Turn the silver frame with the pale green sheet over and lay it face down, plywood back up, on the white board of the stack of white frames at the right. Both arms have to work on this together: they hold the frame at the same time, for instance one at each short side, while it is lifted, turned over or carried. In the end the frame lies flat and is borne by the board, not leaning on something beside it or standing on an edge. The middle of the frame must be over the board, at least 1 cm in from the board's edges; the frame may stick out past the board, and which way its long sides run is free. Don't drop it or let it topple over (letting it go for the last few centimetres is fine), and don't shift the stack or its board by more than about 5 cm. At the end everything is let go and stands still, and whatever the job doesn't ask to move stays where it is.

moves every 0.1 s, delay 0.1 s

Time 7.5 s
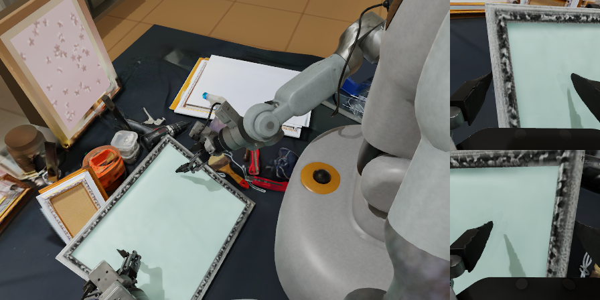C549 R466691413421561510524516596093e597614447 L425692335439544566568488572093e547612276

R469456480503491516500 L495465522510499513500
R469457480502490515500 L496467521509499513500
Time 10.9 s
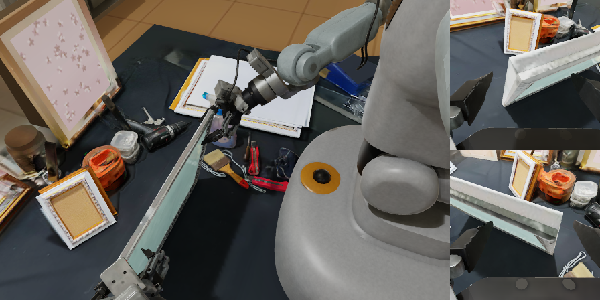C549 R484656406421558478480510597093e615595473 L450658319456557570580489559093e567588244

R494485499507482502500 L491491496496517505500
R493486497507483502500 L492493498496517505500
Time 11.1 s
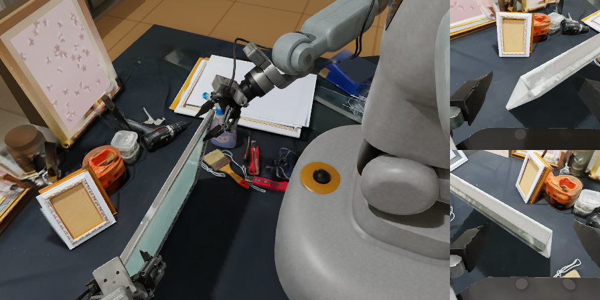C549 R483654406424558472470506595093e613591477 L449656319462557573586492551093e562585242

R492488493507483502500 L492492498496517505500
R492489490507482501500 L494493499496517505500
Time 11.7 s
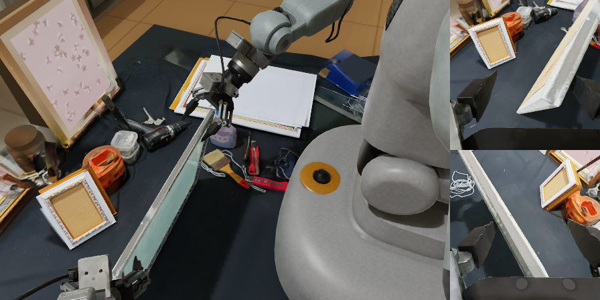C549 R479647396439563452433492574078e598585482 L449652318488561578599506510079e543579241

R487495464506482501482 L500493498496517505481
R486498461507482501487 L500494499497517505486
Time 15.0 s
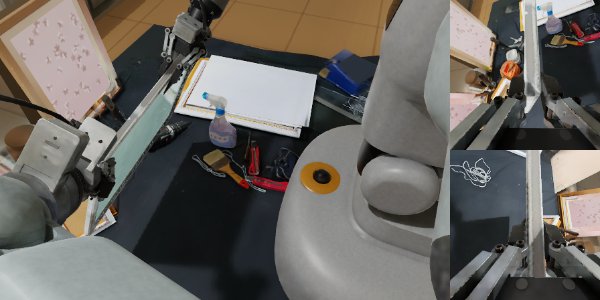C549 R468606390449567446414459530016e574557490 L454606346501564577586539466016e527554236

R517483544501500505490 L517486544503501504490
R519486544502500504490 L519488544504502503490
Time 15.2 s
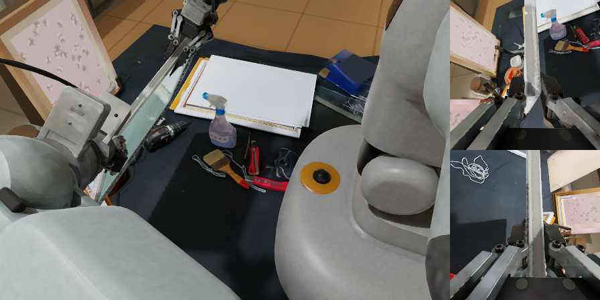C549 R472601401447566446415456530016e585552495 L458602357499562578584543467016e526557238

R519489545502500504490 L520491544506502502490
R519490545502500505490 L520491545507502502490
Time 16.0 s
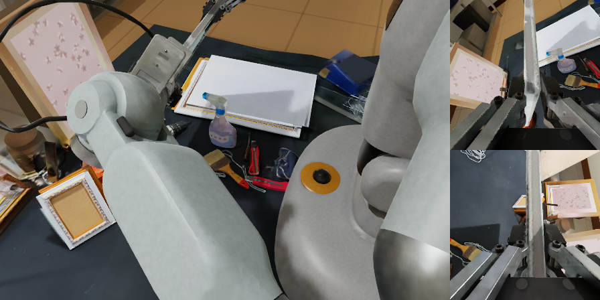C549 R489598435441562448420447527016e620542496 L475599391503549587580552469016e522578250

R522502546503501503490 L524501544506502501490
R523504546505503502490 L525503543506503501490
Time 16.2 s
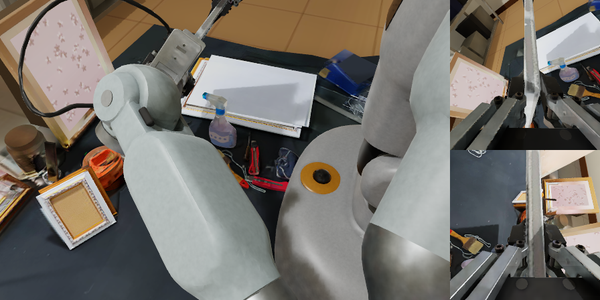C549 R494598446440562449421444526016e629538494 L481599402504544590578554470016e520585256

R523506546508506500490 L526503543505503501490
R523507548511508499490 L527503543505503501490
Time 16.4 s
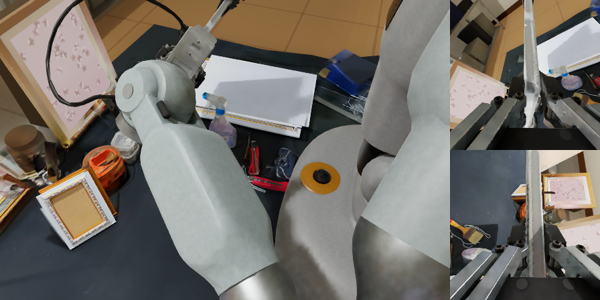C549 R499599455438564455422443525016e635535492 L486601411505541591577556471016e520590262

R522506547512509499490 L527502543504502502490
R522506546512509500490 L526504543502500502490
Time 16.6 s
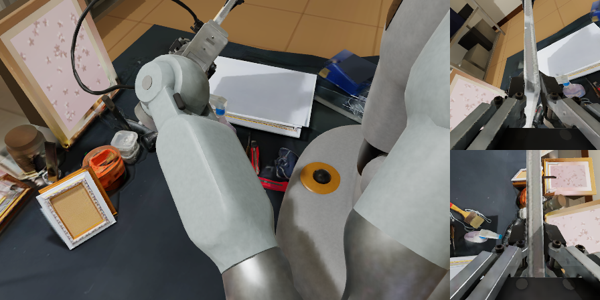C549 R504600465437569464423442525016e641532490 L490602419505539592576558471016e519595268

R523507545512509500490 L528504543502500502490
R523507544512509499490 L529504542502501502490
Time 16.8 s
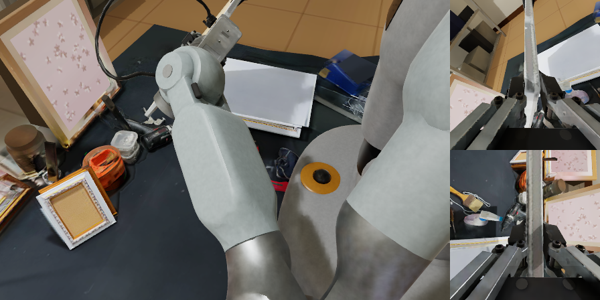C549 R509602474435572475424439524016e646528487 L495603428504538592575560472016e518599275

R523508543512509499490 L529505542502501502490
R523508543511508500490e516476486 L528506542501500502490
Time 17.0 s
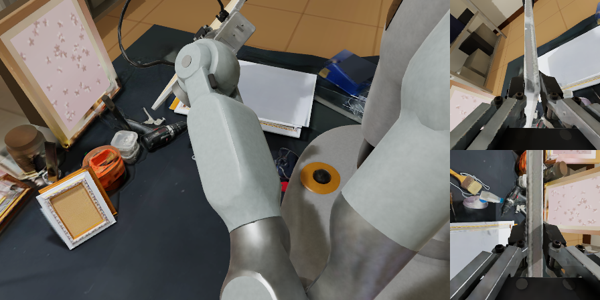C549 R514604483435574485425438523016e650525484 L500605436503537593574561473016e518602282

R524509543511508499490e513474487 L529508542501500502490
R524509543512509499490 L530508542502500502490e509518538
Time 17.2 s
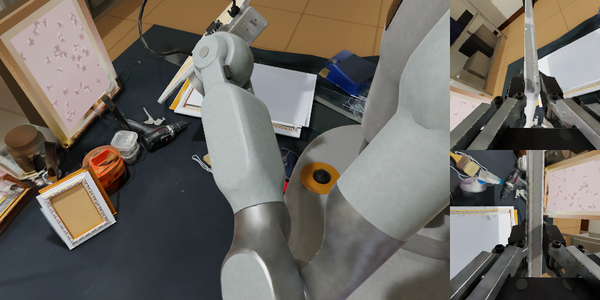C549 R519606492435576495426437523016e653520481 L506607445502537593573563473016e519606289

R525511540507505501490 L530510541502500502490e512517537
R526514538502501502490 L531513540501500502490
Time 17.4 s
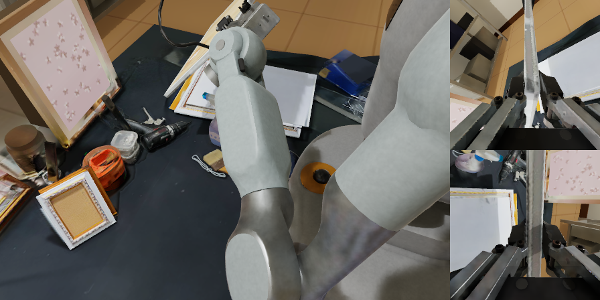C549 R524608500434575503427435522015e655517479 L511609453500536593572565475016e521609296

R527517538501500502490 L532516538501500502540
R527519537501500503490 L532518536501500502540
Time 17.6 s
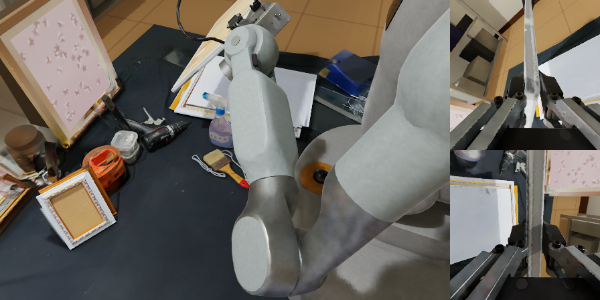C549 R529611508433574503428434521015e656515478 L517612461499535594570567475020e523611303

R528522535500500503490 L533521528501500501540
R528523535501501503490e493493503 L533526521500500501540
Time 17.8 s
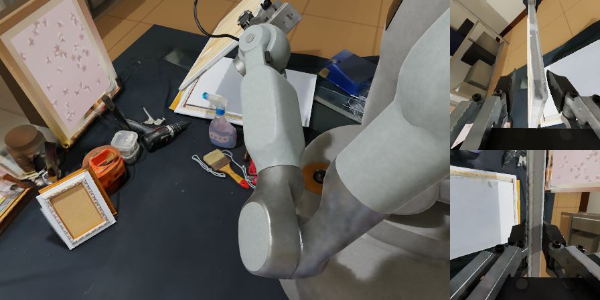C549 R536617514432573502428433520016e656514478 L523615467498534594569568477052e526613308

R528526532501501503490e491495506 L534528510499500501540
R528530526500500503490 L536527503500500502529e513506499
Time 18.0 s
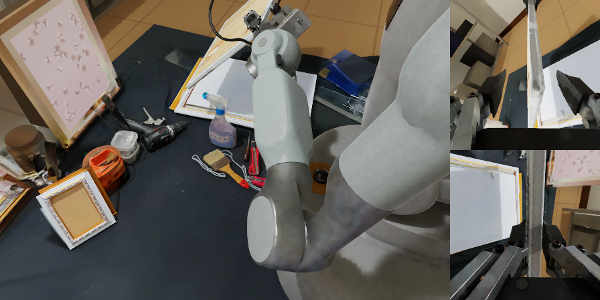C549 R540621520431572503430432520016e654514479 L527619469498534594569569477069e528615309

R527534519500500503490 L536529491500500502515e514505487
R527535517501500503490 L537531482499500502505
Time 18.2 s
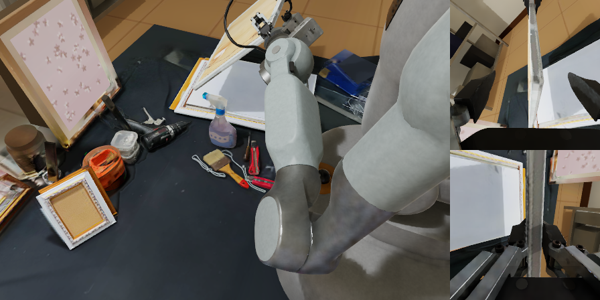C549 R546628524430571503430431519016e652515480 L534623469497533594567570478089e531616308

R526536511500500504490 L521520477
R524538507500500504490 L506508476
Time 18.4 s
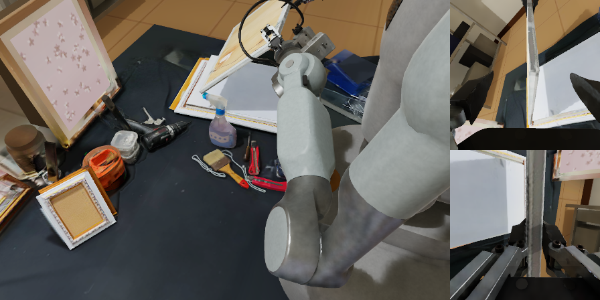C549 R552635527428570504432429518016e650517483 L539629465496533594566571477091e534616304

R521535503 L490500475
R520532501500501502490 L488499474
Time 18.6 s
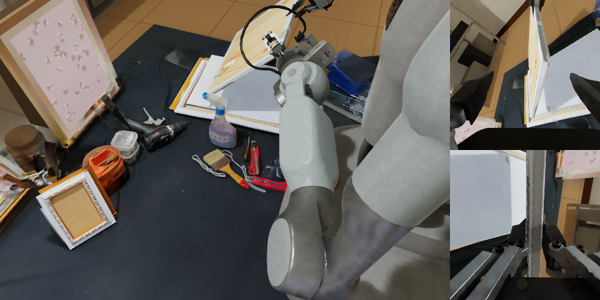C549 R557643528427568503433428518016e647520485 L539631460496534594566571477091e534615298

R515526501500501503490 L485499475
R513524500500500503490 L485499476
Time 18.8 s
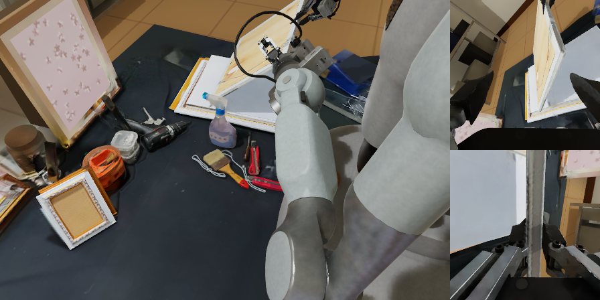C549 R561650528427568504434427518016e645523487 L535630454496534594566571477091e532614293

R510519499 L486499479
R509516499501501502490 L488500481
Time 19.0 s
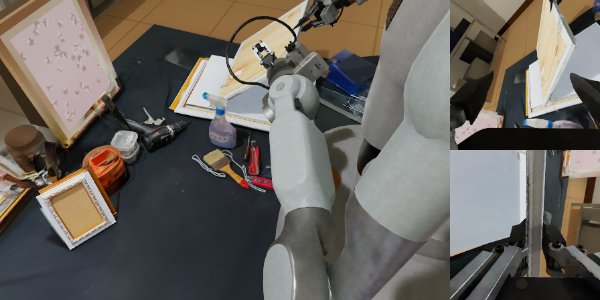C549 R564655528426567504435426518016e642526489 L531630449496533594566571477091e531612287

R507512499 L490501483
R505511498500500503490 L490501484
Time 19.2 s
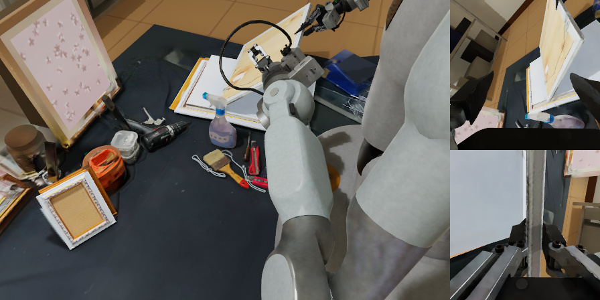C549 R566659528425567505435426517016e640528490 L529630446496533594566571477091e531610283

R504509498 L491500486
R504508499 L492500487
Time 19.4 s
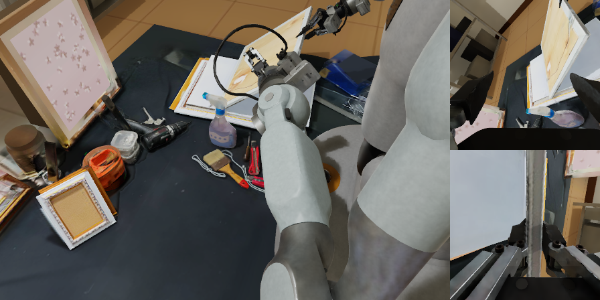C549 R567662527425566504436425517016e639531491 L525630442496533594566571477091e530608279

R504506500 L493500488
R502506500 L493501488
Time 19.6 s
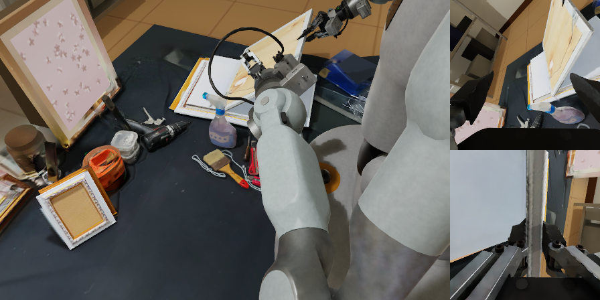C549 R568664527424565504436425517016e638532491 L524630440496533594566571477091e529607277

R501504499 L497501494
R501501499 L501501499
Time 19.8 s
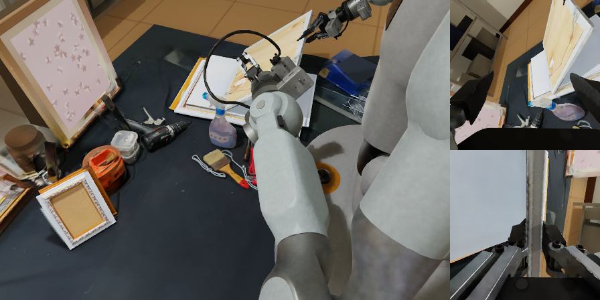C549 R568665527424565505437424517016e637533491 L522630437496534594566571477091e529605275

L503500501
L503501501
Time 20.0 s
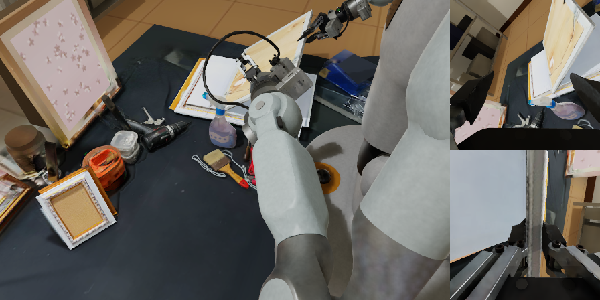C549 R568665527424565505437424517016e637533492 L522630437496533594566571477091e529605275

L503501501
L502501500
hold
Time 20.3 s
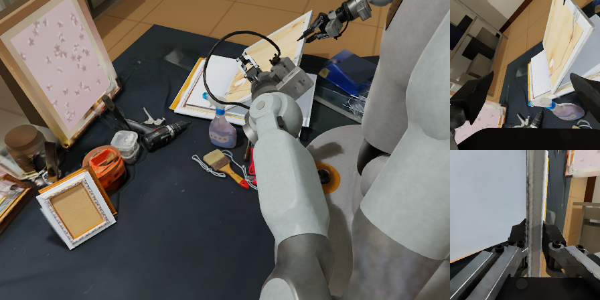C549 R568665527424565505437424517016e637533492 L522630437496533594566571477091e529605275

hold
R505507497500500501514
R511514496500500501509
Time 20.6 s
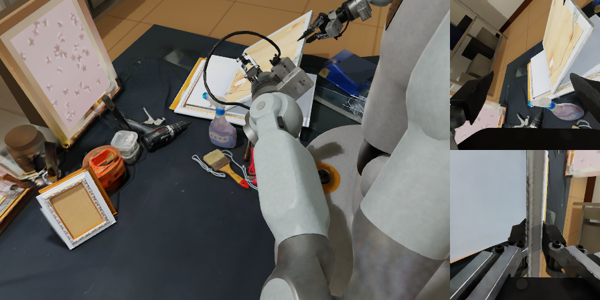C549 R569665527423564505438423517016e636534492 L523630437496533594567571477091e529606275

R515522495500501499514
R516525496501502499508
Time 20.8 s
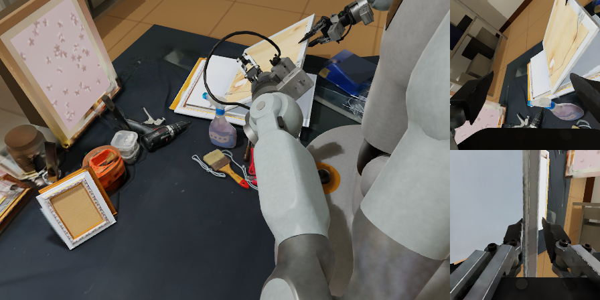C549 R571668526423564505438424517024e635536492 L523630437496533594567571477091e529606275

R516529495503503499513
R516533494503504498509
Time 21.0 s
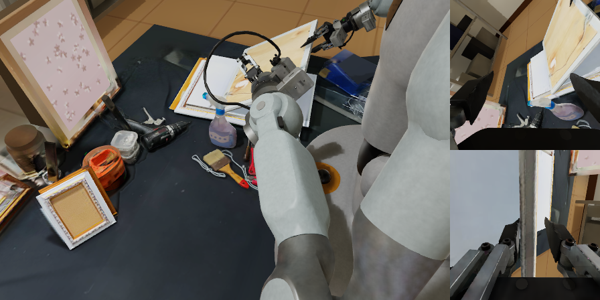C549 R575673525423564508438423517031e633540493 L523630437496533594567571477091e529606275

R515535493503504498513
R514535494503503499509
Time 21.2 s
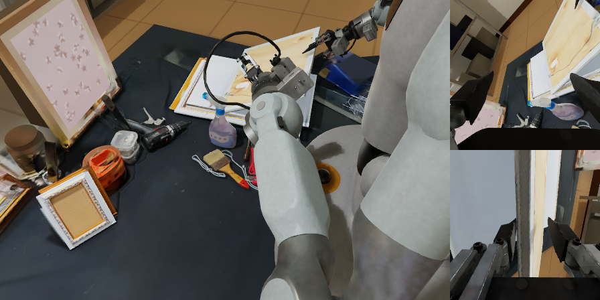C549 R578680524424564512438424517039e631545493 L523630437496533594567571477091e529606275

R512536495503503499512
R511537496503504498508
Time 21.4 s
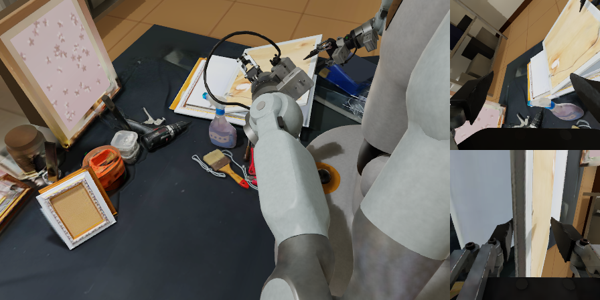C549 R581689523425564516438423517048e628554493 L523630437496533594567571477091e529606275

R508534497503503498509
R506531498503503499506
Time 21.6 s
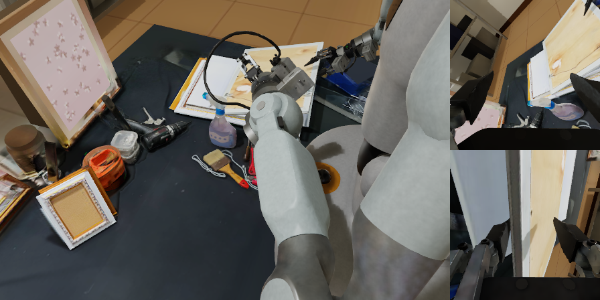C549 R582694522426565519438424518053e626559492 L523630437496533594567571477091e529606275

R505526500e500527490
R504523499e501524490
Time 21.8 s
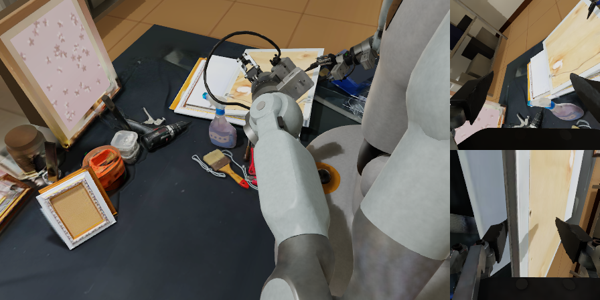C549 R583700521427565522438424518057e625565490 L523630437496533594567571477091e529606275

R504519502
R503517502
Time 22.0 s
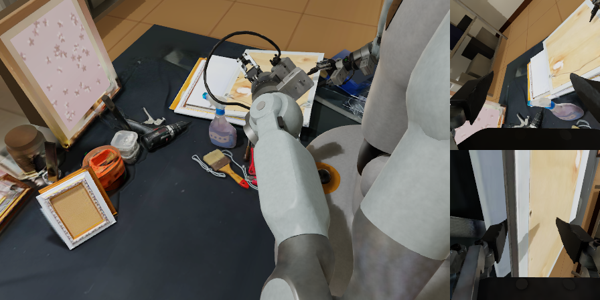C549 R584705521427565522438424518058e625570488 L523630437496533594567571477091e529606275

R502515503
R502513503
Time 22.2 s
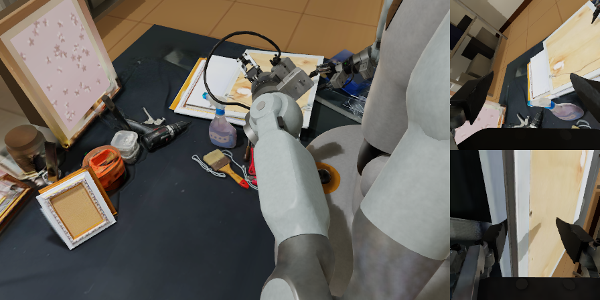C549 R584709521427565522438424518058e624575486 L523630437496533594567571477091e529606275

R501506503
R500501503
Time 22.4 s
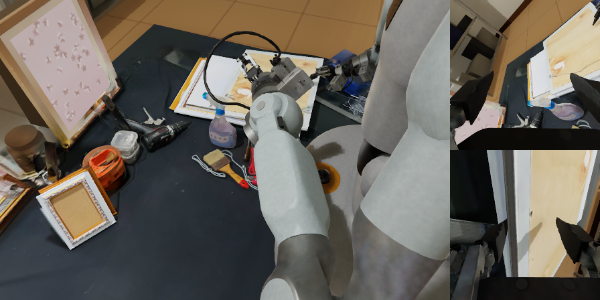C549 R585711521427565522438424518058e624577485 L523630437496533594567571477091e529606275

R500499503
R500499502
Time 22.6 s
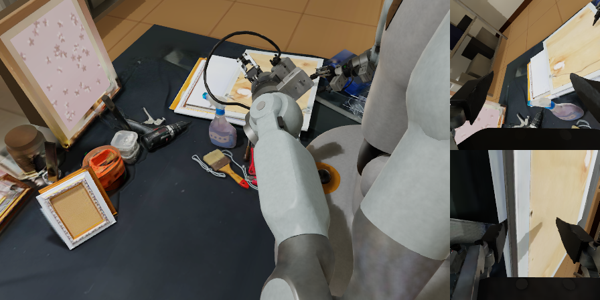C549 R585711521427565522438424518058e624577484 L523630437496533594567571477091e529606275

R500499502
R500500502
R500500502
hold
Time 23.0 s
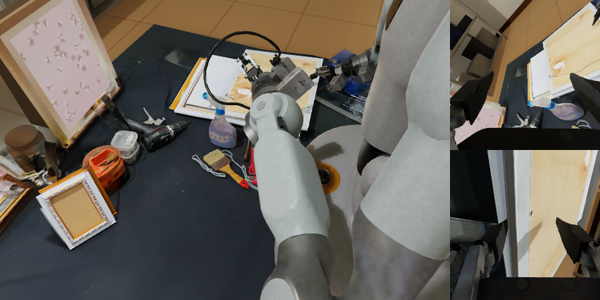C549 R585711521427565522438424517058e624577484 L523630437496533594567571477091e529606275

hold
R505502498
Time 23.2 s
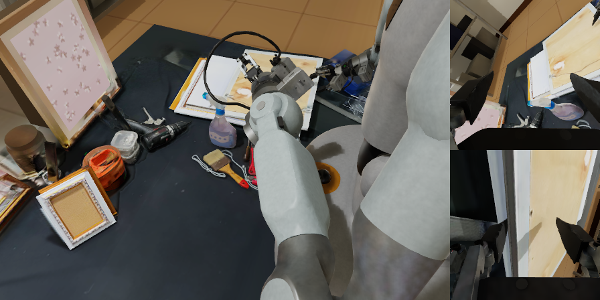C549 R585711522427565522438424517058e624577484 L523630437496533594567571477091e529606275

R510504496
R513505495500499499500
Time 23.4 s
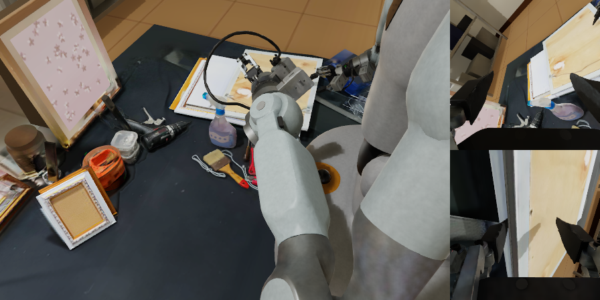C549 R586712521427565522438424517058e625578484 L523630437496533594567571477091e529606275

R514505495
R519504494498500495500
